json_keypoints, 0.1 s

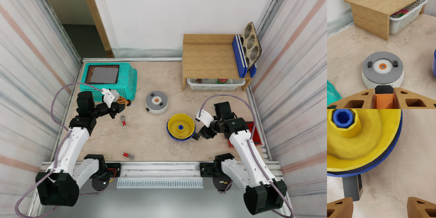R 184 -221 127, 34 34 -88, 80 -60 8, 46. L 283 171 223, 58 -74 -33, -79 -62 1, 14. Camera -168 -28 960, 48 1 -88, 0 -100 -1
{"right": {"points": [143.5, -262.1, 232.4, 157.6, -201.7, 124.5, 210.2, -241.1, 129.5]}, "left": {"points": [212.7, 260.6, 261.8, 269.3, 160.8, 222.8, 295.9, 181.8, 222.4]}}

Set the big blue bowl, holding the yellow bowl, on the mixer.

{"right": {"points": [122.6, -260.6, 226.0, 122.7, -201.3, 116.8, 176.7, -236.8, 116.7]}, "left": {"points": [212.6, 260.6, 262.0, 274.7, 165.1, 222.9, 290.4, 177.5, 222.7]}}
